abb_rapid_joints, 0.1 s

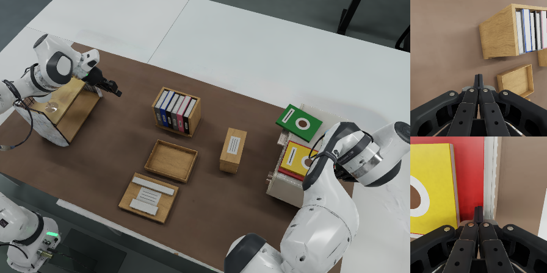R joints -28 3 3 -103 9 103 -22, 532 -597 229, 1 18 -98, -6 -98 -18, 0. L joints -16 -2 9 -120 -38 128 23, 591 290 201, 21 -50 -84, -14 -87 48, 1. Camera 5 -341 1189, 46 19 -87, 38 -93 0
T_ROB_R: MoveAbsJ [-27.6,3.5,2.8,-103.3,8.9,103.0,-22.2], vmax, fine, tool0;
T_ROB_R: g_MoveTo 0.0;
T_ROB_L: MoveAbsJ [-16.0,-2.2,9.2,-120.2,-38.5,127.7,23.3], vmax, fine, tool0;
T_ROB_L: g_MoveTo 1.0;

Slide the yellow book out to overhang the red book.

T_ROB_R: MoveAbsJ [-27.4,3.4,2.8,-103.4,8.8,102.9,-22.0], vmax, fine, tool0;
T_ROB_L: g_MoveTo 1.3;
